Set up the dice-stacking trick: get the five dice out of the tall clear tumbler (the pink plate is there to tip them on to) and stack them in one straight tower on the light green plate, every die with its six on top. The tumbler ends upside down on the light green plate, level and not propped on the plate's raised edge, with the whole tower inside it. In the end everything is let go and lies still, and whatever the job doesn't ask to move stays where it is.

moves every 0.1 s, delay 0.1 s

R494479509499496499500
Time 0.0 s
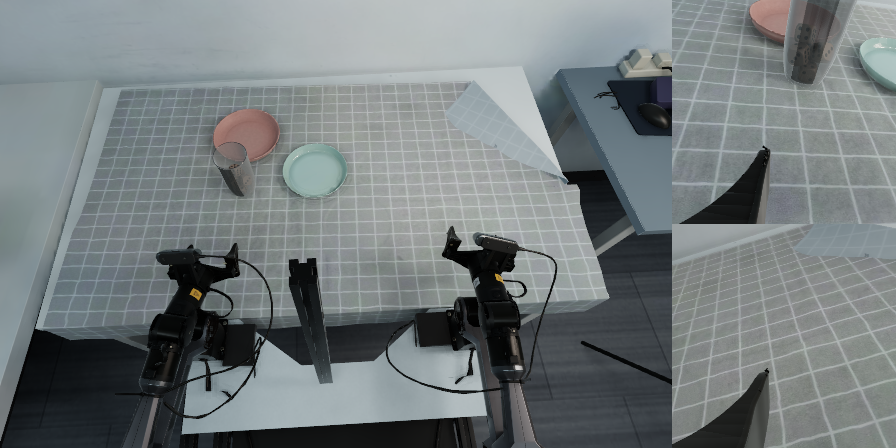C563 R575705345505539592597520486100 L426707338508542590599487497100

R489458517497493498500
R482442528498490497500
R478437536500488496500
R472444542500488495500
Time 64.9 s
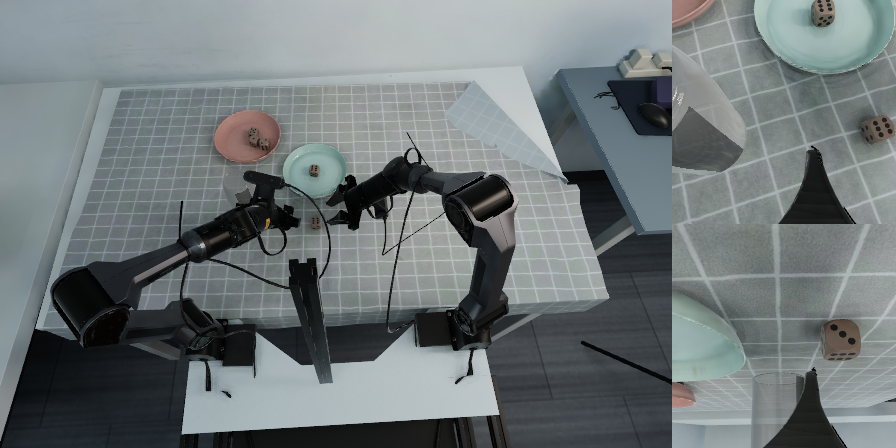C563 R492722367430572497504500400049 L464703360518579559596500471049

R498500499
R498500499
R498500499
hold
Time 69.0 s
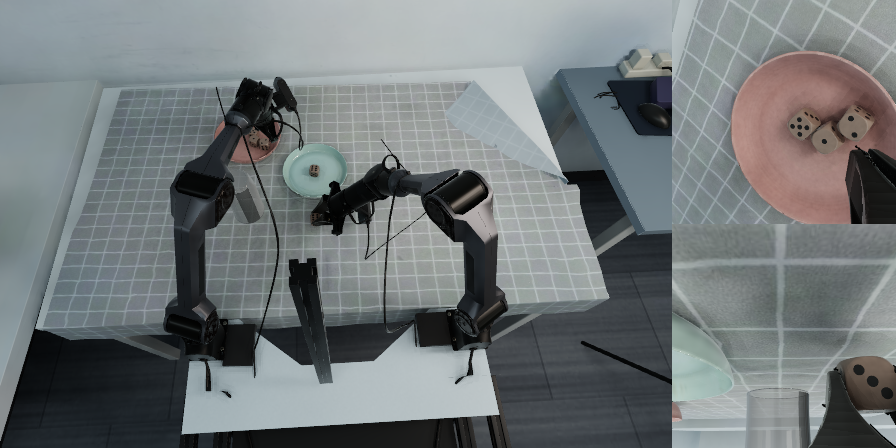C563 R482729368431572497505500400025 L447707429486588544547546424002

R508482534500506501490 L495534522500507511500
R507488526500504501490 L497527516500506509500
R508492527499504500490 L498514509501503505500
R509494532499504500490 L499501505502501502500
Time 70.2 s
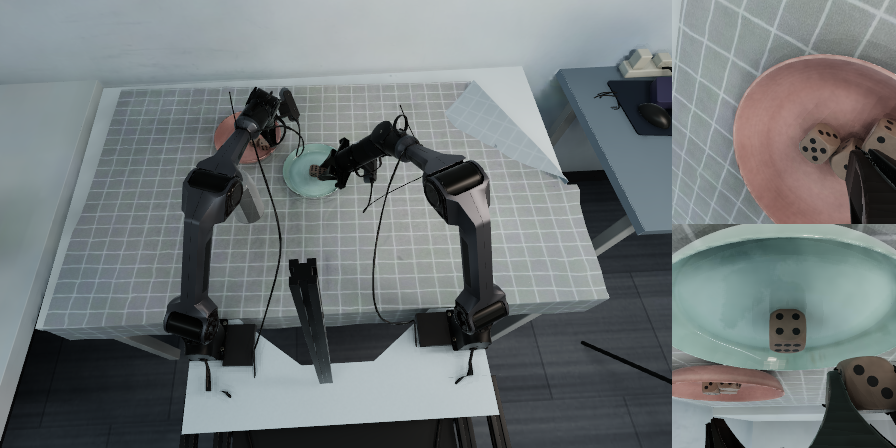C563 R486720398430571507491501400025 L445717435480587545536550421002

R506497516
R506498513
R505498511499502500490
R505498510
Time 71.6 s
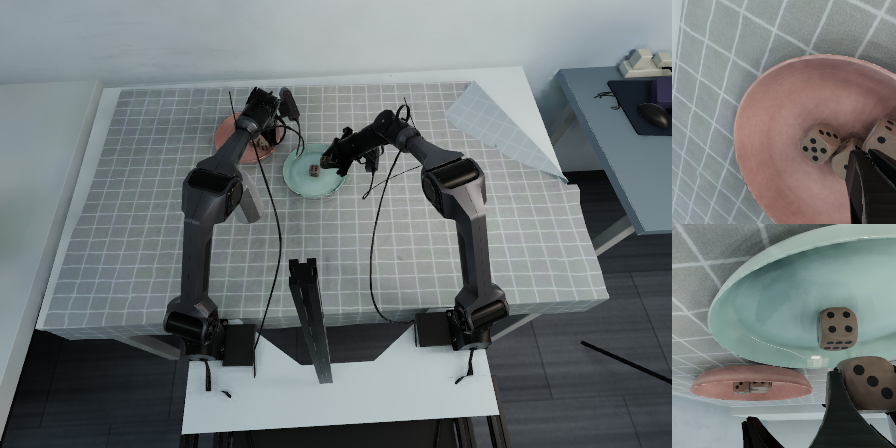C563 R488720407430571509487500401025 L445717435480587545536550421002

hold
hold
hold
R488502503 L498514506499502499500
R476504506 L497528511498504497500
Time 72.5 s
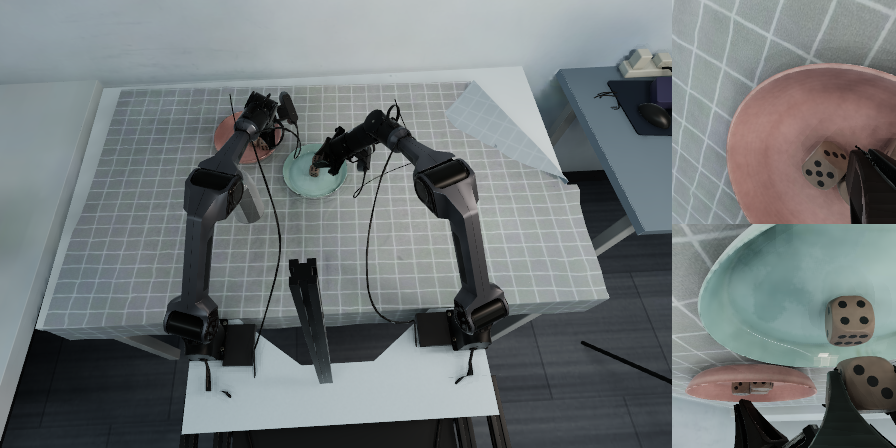C563 R482721408430571509487500401025 L443724439482587546534549420002

R492509501 L498521508
R496507500 L499515504
R497505500 L500509501
R496504499 L496505496
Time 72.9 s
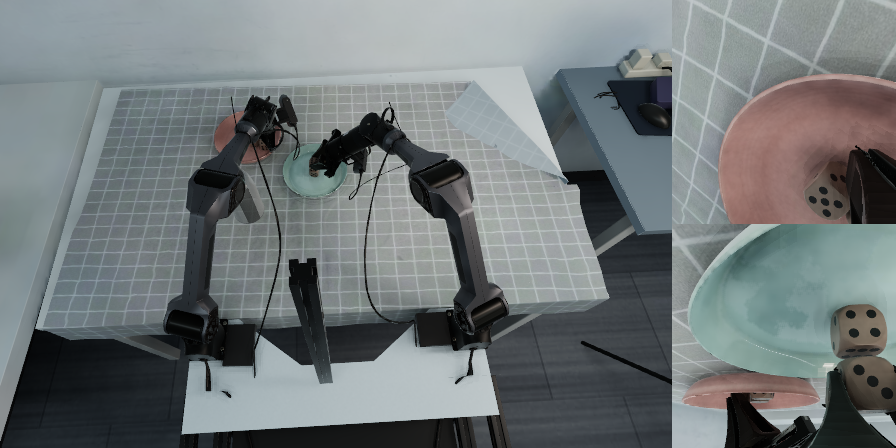C563 R480724409431571509486499401025 L443729441484587546534549420002

R496503499 L492504492
R497503499 L488505489
R497503499 L486504487
R496502498 L486504487
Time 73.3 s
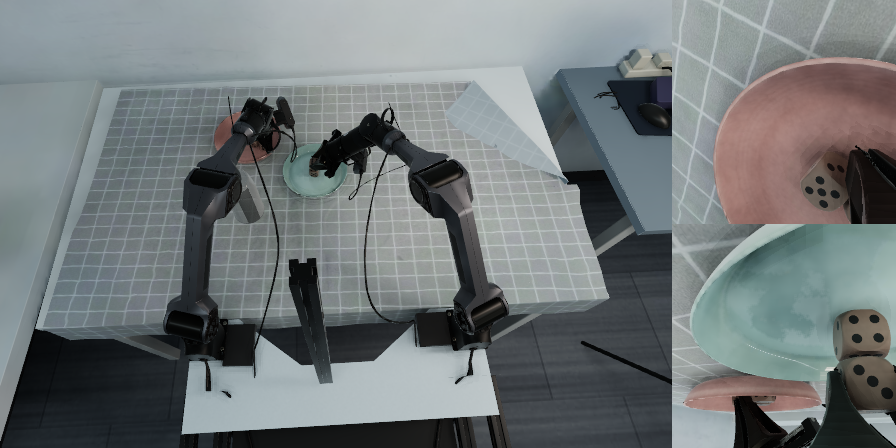C563 R480725409431572509486499401025 L440730439484587546534548420002

R496502498 L486504487
R496501498501499501508 L486504487
R496501498 L486504486
R497501498500499501525 L490504489
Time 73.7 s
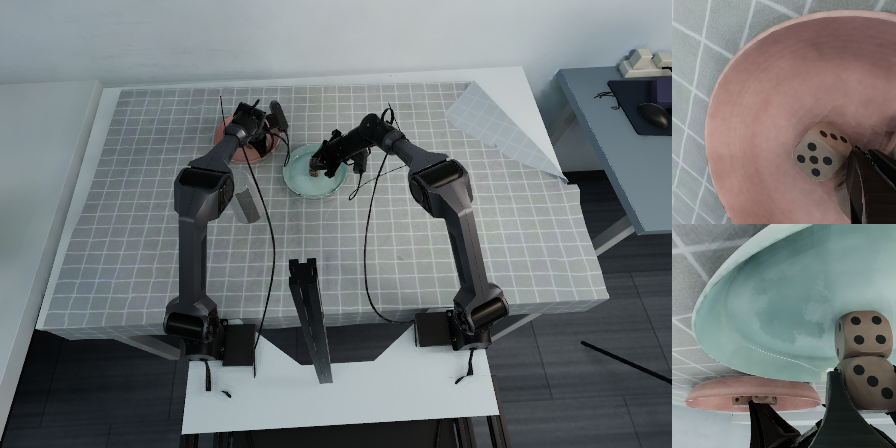C563 R480725409431571510486500401026 L436730436485587546535548420002

R498502498499500500524 L495504493
R499502498499500500514 L498504496
R500501498 L499504496
R500501499 L499504496
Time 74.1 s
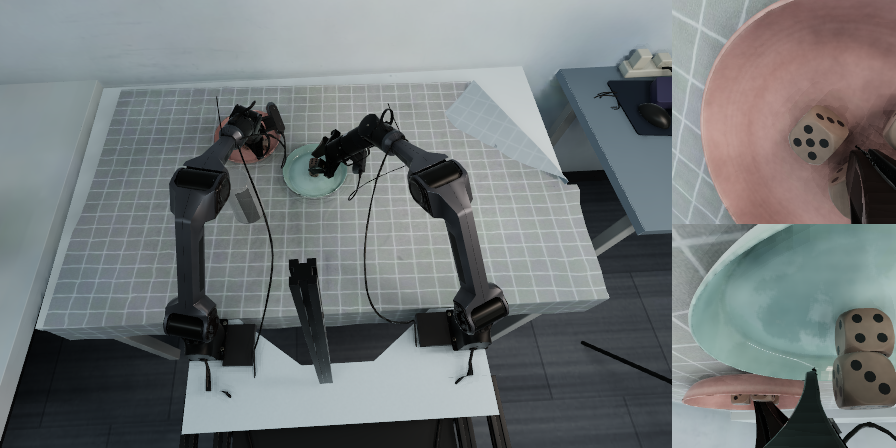C563 R479725409430571510487501401049 L435730435485587546535548420002

L499504496
R511489498 L499503497
R520478496500500501500 L499502498
R518478496
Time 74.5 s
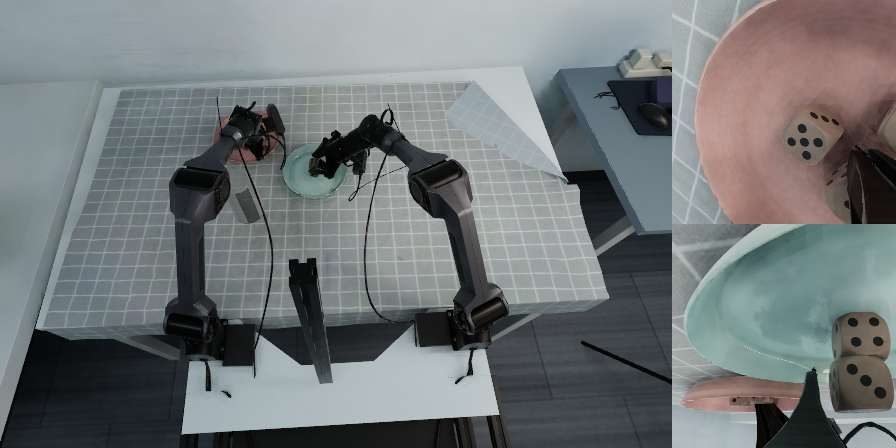C563 R480725408431571509486500401049 L435730434485588545534548419002

R518462500508499506500 L504490494
R516451501514498510500 L509479490499498499500
R513446508517497512500 L507478490498494496500
R511446518517497513500 L505483491496489492500
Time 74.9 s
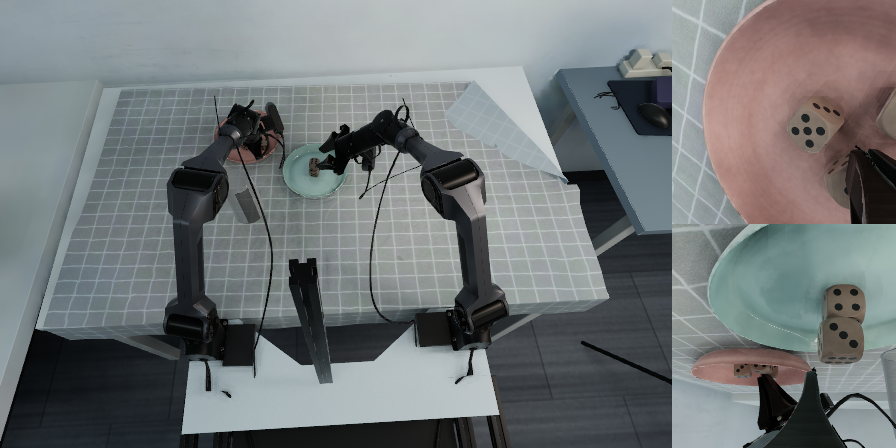C563 R485715408426566513488505401049 L434727433484588545535548420002

R508456520514498511500 L504490493496488491500
R509461524514498510500 L502492494495487490500
R509460528515497511500 L499492495495487489500
R509463528514497510500 L498493496496487490500
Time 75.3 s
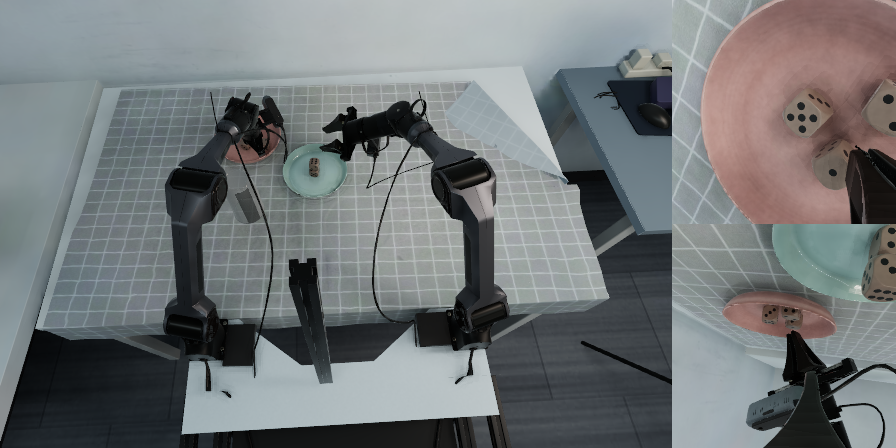C563 R488703415418554521487518403049 L436723431487590541547542422002

R509484527514497511500 L495495495495486489500
R507503523514497511500 L495497495495486489500
R506511519513496510500 L496497495495487490500
R504507512509497506500 L496498495494486489500
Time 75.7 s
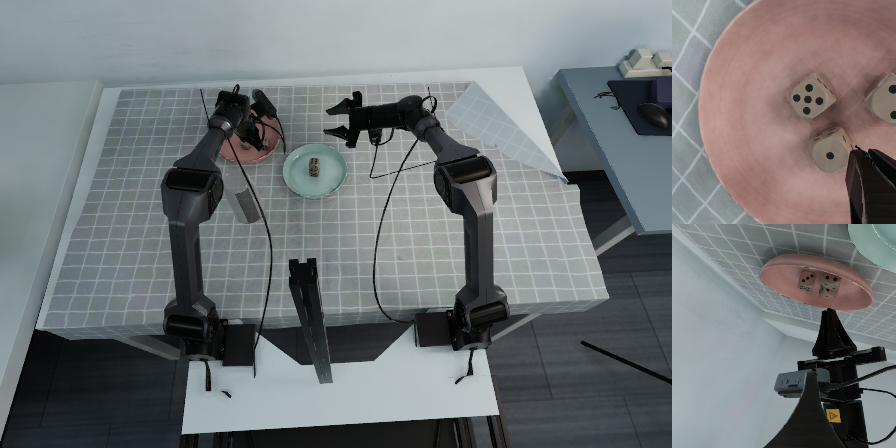C563 R490699424412540526486530406049 L434721430492593537562534429002

R503500505505498503500 L495498495494484487500
R501494502503499502500 L494498494493482485540
R500492501502499502500 L492498494493481485540
R501492500 L493499495493482486530
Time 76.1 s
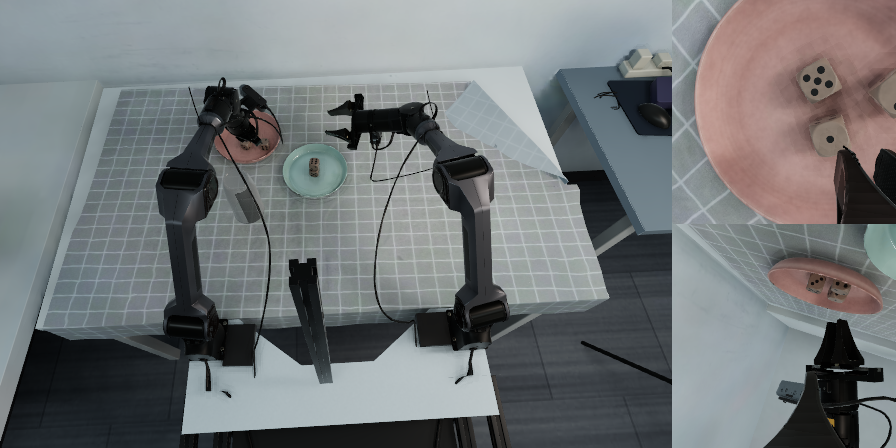C563 R491702426411536527485534407049 L432719429498595532576522439025

R501493500 L494499495493484487511
R501494500 L497500496494487489500
R501495501 L497500495494488489500
R501496501 L497500496494487489500
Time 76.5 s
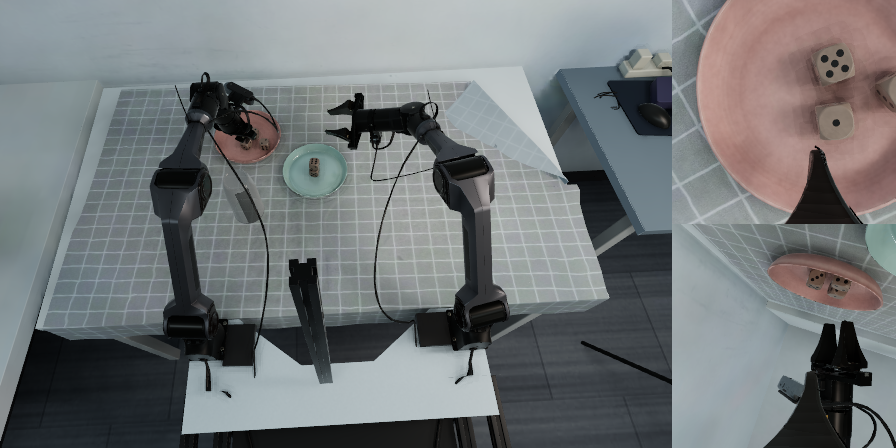C563 R491701426410535527486534407049 L429717428505596528587509452045

R500497500 L497500496494488489500
L499501497496492493500
L501502497497496496500
L503503498498498498500
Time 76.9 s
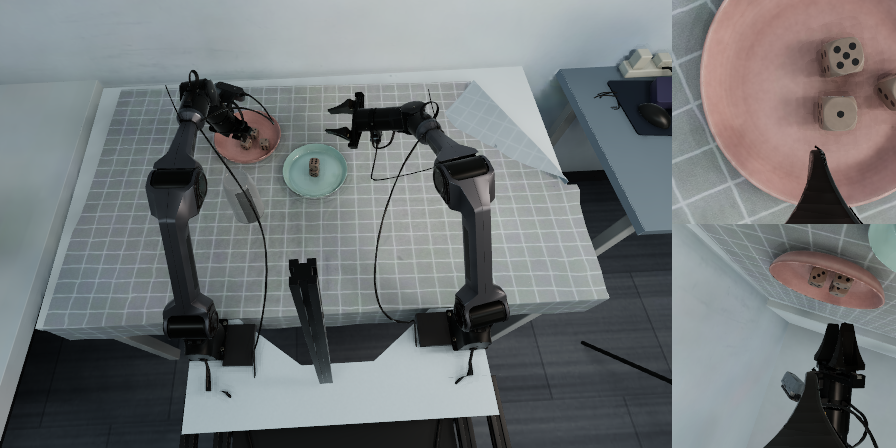C563 R491701426410535527486535407049 L427717427511596526593500462045

L504503498498499498500
L504503498
L504503498
L503503498
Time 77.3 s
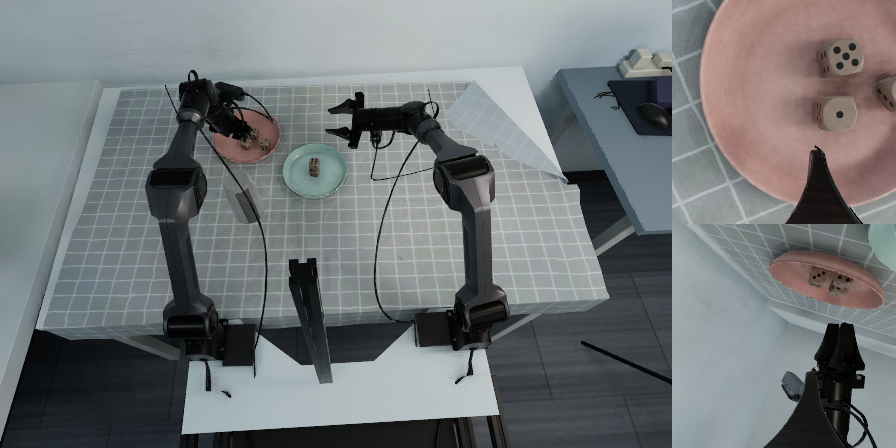C563 R491701426410535527486535407049 L427717427511596526593499463045

L502502499
hold
hold
hold
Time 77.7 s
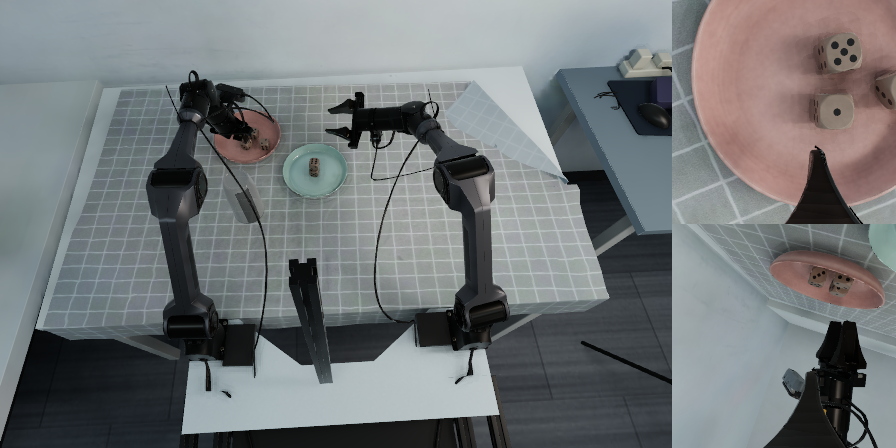C563 R491701426410535527486535407049 L428717427512596524593497463045

hold
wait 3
L503512508500500501500
L505524517501499502500
L504525516
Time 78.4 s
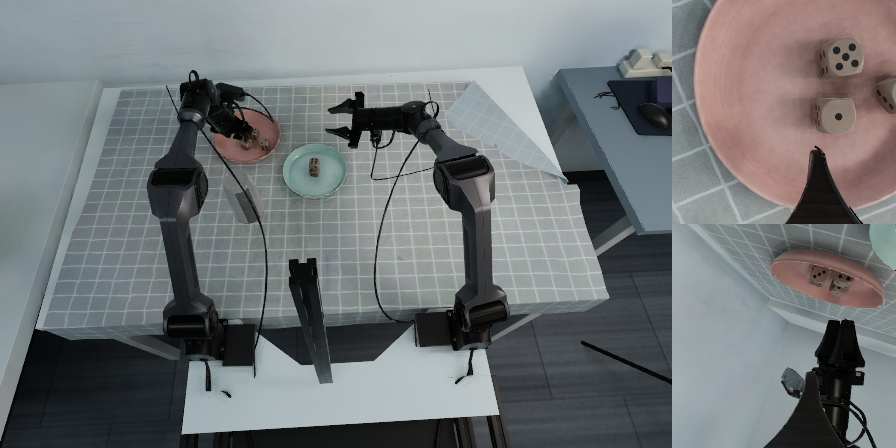C563 R491701426410535527486535407049 L428719428512596524593497464045

L505526513501500503500
L504524513503500503500
L503519513503501503500
L502517511503501502500
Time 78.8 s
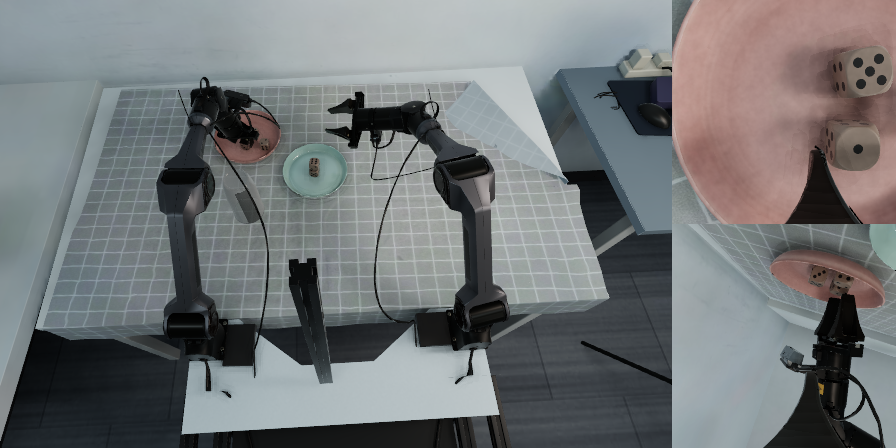C563 R491701426410535527486535407049 L429728431511597523594498465045

L501510508503501502500
L500503506503501502500
L501500505503501502500
L501500503
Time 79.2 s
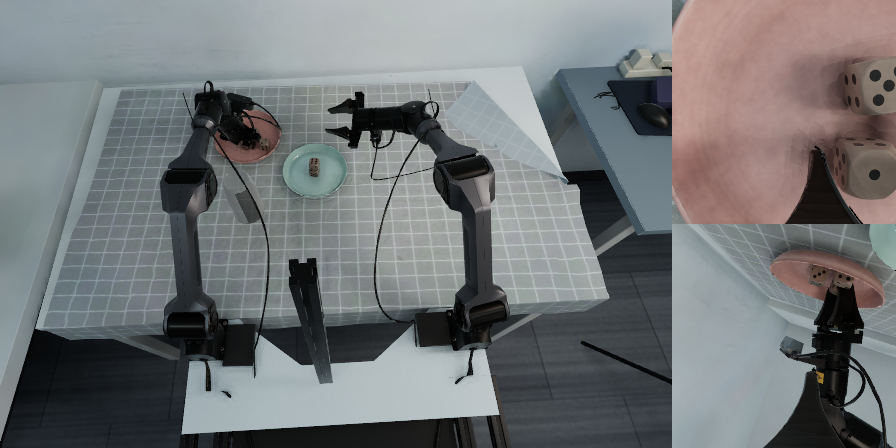C563 R491701426410535527486535407049 L429731433511597524594498465045

L501500503
L500500503
L500500501501500501460
L500501500500500501460
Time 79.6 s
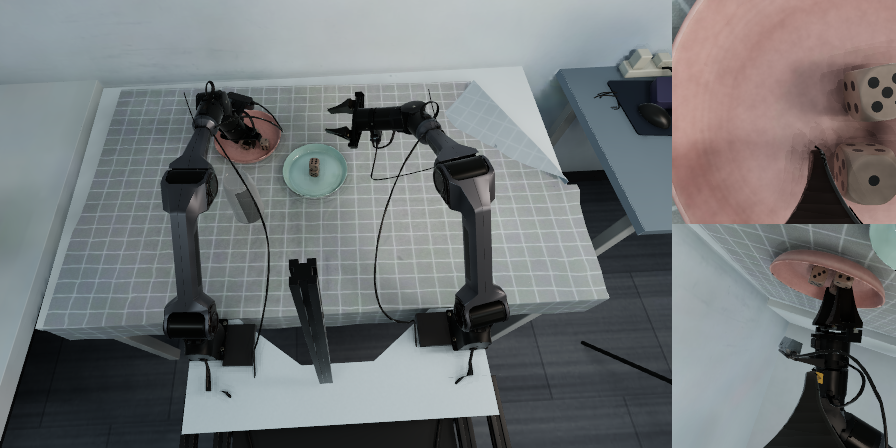C563 R491701426410535527486535407049 L430731433510596525593500464038

L500500500500500500468
L500500500500500500475
L500500500500500500475
L500500500500500500475
L500486498500500498490
L499472497500500496490
L503464487500500489490
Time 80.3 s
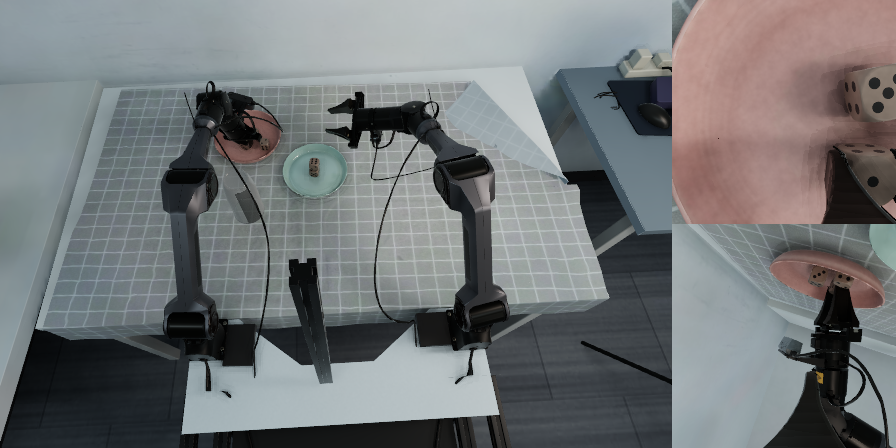C563 R491701426410535527486535407049 L430731433509596525593500464026

L508459478501501482490
L515464471501501478490
L521473469501501476490
L517484481501500483490
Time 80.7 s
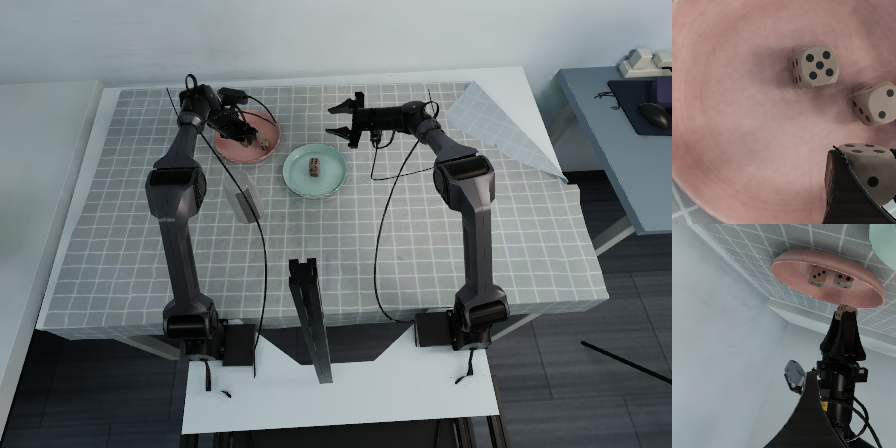C563 R491701426410535527486535407049 L433720426526593525592484464026

L524484487502500483490
L530482490502500482490
L524484493502500485490
L529483495502500484490
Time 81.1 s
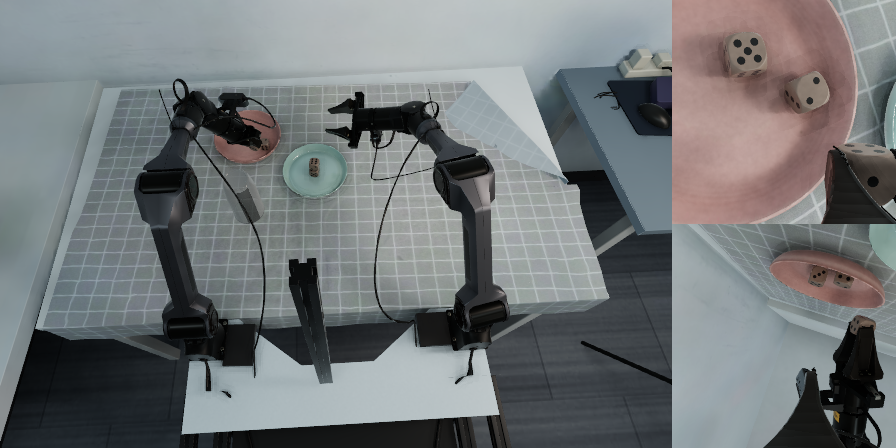C563 R491701426410535527486535407049 L442716420543587525588467465026

L534482495502501482490
L529485496502501484490
L534483498502501483490
L539482499502501481490
